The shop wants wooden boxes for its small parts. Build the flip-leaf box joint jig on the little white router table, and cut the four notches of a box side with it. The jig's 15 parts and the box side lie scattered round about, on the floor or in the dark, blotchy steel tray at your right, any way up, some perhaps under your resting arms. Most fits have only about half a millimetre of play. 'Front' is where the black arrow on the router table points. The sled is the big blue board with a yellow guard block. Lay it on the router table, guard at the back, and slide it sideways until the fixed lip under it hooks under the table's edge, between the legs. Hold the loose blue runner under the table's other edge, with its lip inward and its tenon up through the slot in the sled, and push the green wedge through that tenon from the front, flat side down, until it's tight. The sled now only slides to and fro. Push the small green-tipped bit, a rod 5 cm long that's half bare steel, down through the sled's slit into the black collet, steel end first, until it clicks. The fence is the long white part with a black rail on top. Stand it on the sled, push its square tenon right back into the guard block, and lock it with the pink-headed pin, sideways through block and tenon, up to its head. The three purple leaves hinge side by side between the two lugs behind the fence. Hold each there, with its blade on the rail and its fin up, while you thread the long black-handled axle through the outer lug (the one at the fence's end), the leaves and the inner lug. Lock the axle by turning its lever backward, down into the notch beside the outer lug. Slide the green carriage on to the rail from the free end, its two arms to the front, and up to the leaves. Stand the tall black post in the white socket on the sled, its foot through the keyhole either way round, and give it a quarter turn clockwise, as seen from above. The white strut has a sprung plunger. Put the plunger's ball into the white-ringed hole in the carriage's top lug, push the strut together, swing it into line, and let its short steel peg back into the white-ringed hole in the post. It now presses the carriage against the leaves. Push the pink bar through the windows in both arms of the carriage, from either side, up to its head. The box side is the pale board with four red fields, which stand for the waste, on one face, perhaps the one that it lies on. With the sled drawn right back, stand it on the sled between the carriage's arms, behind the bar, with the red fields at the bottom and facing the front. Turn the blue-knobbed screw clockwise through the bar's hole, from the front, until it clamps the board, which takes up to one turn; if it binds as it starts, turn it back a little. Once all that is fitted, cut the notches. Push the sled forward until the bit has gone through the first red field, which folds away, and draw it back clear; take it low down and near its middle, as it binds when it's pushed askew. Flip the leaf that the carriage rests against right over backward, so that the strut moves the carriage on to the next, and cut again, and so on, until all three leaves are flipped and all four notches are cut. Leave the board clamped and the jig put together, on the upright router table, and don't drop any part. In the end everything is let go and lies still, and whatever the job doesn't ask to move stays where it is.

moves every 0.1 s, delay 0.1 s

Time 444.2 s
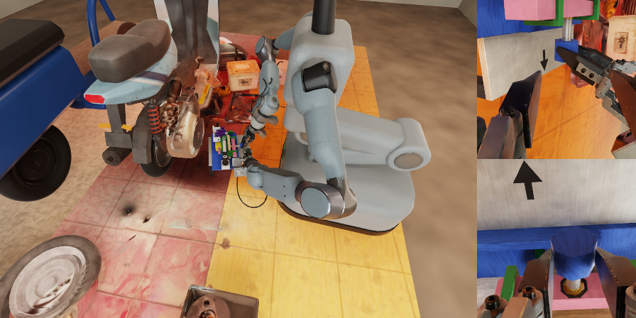C550 R506746481457590496509500400029e543649569 L509731458482547587496412547048e567644333

R502501501500500500471
R502501501500500500471
R502501501
R502501501
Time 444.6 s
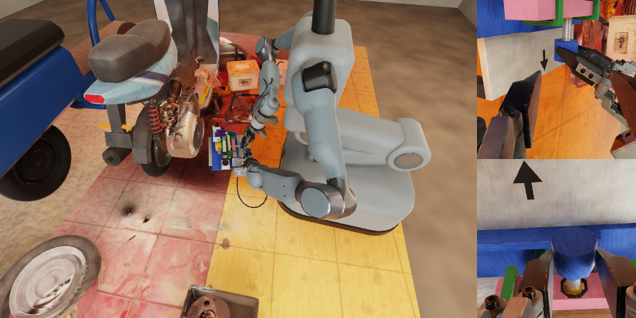C550 R507746481456590496509500400030e543649570 L509731458482547587496412547048e567644333

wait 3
R500500500
R500499500
R499498501
R498497501500500499490
R498498500492500498490
R497498499484500498490
R497497500482500499490
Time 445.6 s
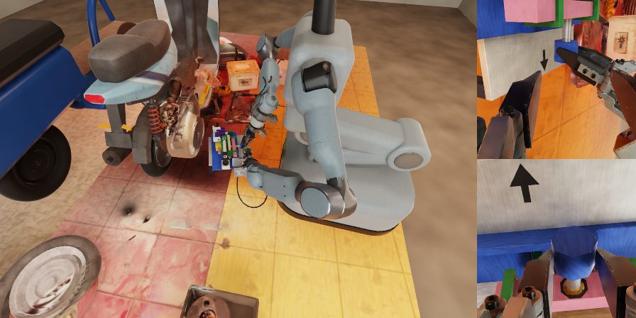C550 R507746481459590485509488401030e547645574 L509731458482547587496412547048e567644333

R497498501482500499490
R497498501482500499490
R497498501482501499490
R497498501481501498490
